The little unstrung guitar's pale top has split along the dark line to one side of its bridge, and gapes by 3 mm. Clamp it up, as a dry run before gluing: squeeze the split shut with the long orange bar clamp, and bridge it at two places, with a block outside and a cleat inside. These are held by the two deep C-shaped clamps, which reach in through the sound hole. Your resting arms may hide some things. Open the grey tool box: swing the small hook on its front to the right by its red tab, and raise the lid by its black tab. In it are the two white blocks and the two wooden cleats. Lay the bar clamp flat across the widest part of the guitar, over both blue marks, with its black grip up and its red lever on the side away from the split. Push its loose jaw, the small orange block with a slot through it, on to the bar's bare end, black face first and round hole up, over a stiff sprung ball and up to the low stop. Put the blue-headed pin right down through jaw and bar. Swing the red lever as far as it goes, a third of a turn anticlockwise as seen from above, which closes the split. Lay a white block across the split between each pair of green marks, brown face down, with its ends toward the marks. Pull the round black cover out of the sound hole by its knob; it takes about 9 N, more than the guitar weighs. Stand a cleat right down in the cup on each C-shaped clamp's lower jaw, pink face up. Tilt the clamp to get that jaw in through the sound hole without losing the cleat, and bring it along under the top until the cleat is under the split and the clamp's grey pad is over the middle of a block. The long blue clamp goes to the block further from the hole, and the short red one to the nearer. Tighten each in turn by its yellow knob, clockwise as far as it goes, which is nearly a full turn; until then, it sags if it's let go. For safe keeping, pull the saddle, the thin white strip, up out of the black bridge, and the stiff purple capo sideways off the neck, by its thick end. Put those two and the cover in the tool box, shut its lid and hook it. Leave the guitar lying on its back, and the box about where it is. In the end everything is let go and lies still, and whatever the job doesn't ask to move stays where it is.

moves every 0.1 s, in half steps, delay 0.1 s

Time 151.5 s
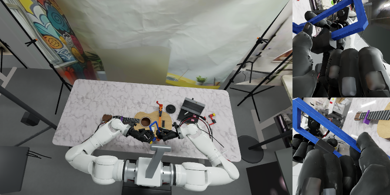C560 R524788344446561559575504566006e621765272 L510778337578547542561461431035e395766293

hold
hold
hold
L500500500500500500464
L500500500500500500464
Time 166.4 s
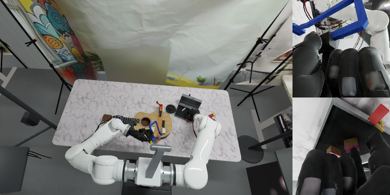C560 R599844398441580510460481410029e593726329 L510778337578547542561461431016e394765294

R497510490
R497510490
R497510490
R497510490
R497510490
R497510490
R497510490
R497510490
R497490490496500500506
R497472490496500500506
R499452492
R504442494
R504430494
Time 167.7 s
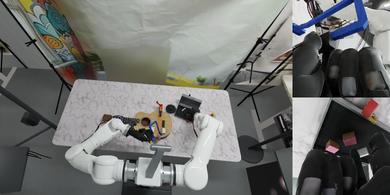C560 R598837397440580509460480411033e594719328 L510778337578547542561461431016e394765294

R502420494
R502452496
R502488494
R501504490
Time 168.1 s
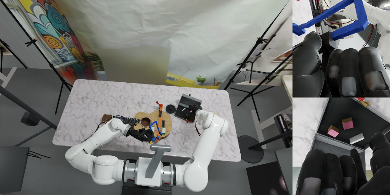C560 R598825398441580509460481410033e594708326 L510778337578547542561461431016e394765294

R504502494
R504502496
R504502496
hold
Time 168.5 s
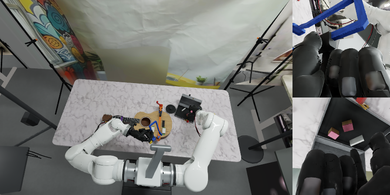C560 R598826397441580509460480411033e594708326 L510778337578547542561461431016e394765294

hold
R504498500e504500498
R518488503502500500500e511496491
R539476507506504498500e523490484
R561462510508506495500e534484474
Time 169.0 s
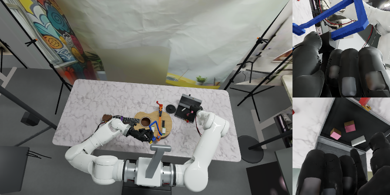C560 R601825396441580509460480411033e597708324 L510778337578547542561461431016e394765294

R579452507510508495500e544482465
R593444506512510495500e551480454
R606440499514512495500e558482444
R618436490514514495500e564484433
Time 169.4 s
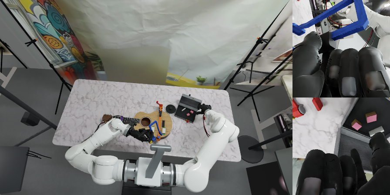C560 R615817397444581516455486412033e604705318 L510778337578547542561461431016e394765294

R623438480514514495500e565490423
R624442469516516495500e566498413
R624450459516518497500e564508405
R617462450516518499500e559522400
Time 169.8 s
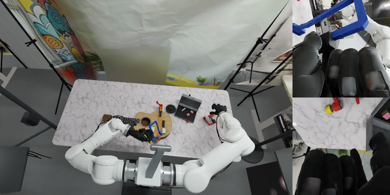C560 R643804391449580531445498416033e619704299 L510778337578547542561461431016e394765294

R610476442516520499500e553536396
R598494435514520501500e545550395
R580512436514518505500e535566399
R562530440515518507500e526580406
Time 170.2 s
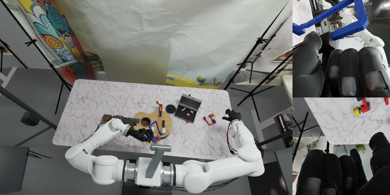C560 R662801379454577543436505423033e629710280 L510778337578547542561461431016e394765294

R540546447513518507500e514594415
R517560459513516509500e501604426
R492572472511512513500e490614441
R471578490511510515500e477618457
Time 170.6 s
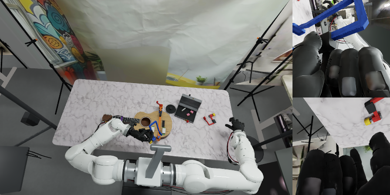C560 R669814367455570556427507432033e632733261 L510778337578547542561461431016e394765294

R451576511513508513500e466616474
R430578525511506515500e457616491
R411574540509502515500e448612504
R400564555511500515500e443602518
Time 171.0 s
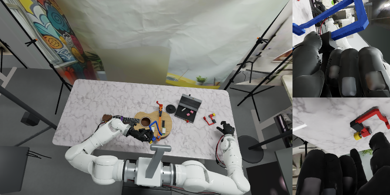C560 R657831369451561562424504436033e624757256 L510778337578547542561461431016e394765294

R390550568511498515500e440592530
R383540572509496513500e436582536
R381526576509496513500e435570541
R383516574509496511500e437558542
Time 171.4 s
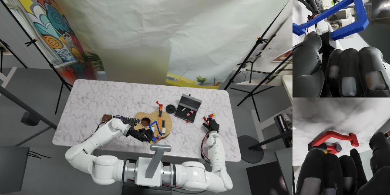C560 R635841381444552565425501434033e613775260 L510778337578547542561461431016e394765294

R389504570509494509500e441548542
R398498563509494509500e447536540
R415492554507494508500e454528535
R433492543504496504500e464520529
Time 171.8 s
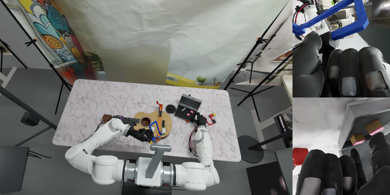C560 R609842397437543564429500430033e600786269 L510778337578547542561461431016e394765294

R452492531504498504500e473512522
R473496518e485506513
R492500507e494502504
hold
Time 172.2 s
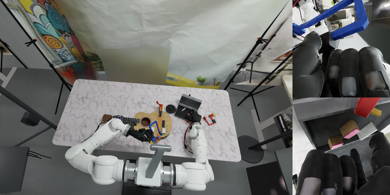C560 R600841402435540564430500429033e595788273 L510778337578547542561461431016e394765294

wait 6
R496498498488504497496
R494494498476510494500
R486484501473510492500
R484482501473510492500
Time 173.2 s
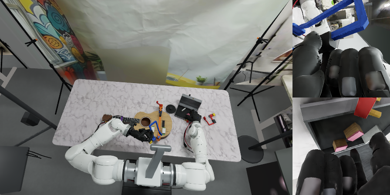C560 R600842401440551562426493433033e595788274 L510778337578547542561461431016e394765294

R484482501473510492500
R484484501471510492500
R484486501471510492500
R484484503473510490500
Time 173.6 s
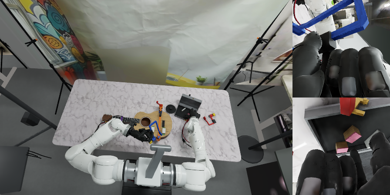C560 R598840401449567554419484443033e597786279 L510778337578547542561461431016e394765294

R486486503473510490500
R486488503471510492500
R492494503484504495500
R498498502
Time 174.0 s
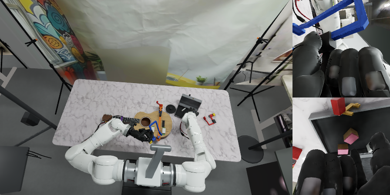C560 R596837401457579543414479453033e598782289 L510778337578547542561461431016e394765294

R502504496
hold
hold
hold
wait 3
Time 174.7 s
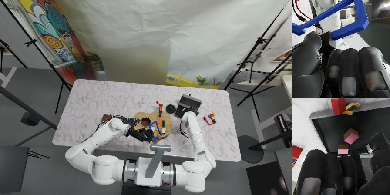C560 R596838401457580542414479453033e598782289 L510778337578547542561461431016e394765294

hold
R500516500
R500532496
R499538492
R502532496
R502524500
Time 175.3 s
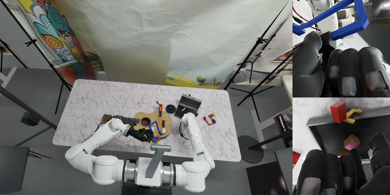C560 R595843400457580542415479452033e596783289 L510778337578547542561461431016e394765294

R500520498e478514498
R500514496e482512497
R500512494
R499512486496490502500
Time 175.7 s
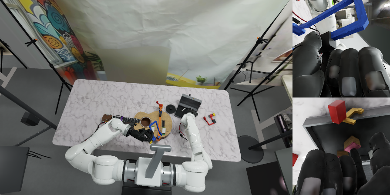C560 R596844401458580543414481452032e594785288 L510778337578547542561461431016e394765294

R497512480496480502500
R496512476496478502500
R494512476496478502500
R494512476498476502500
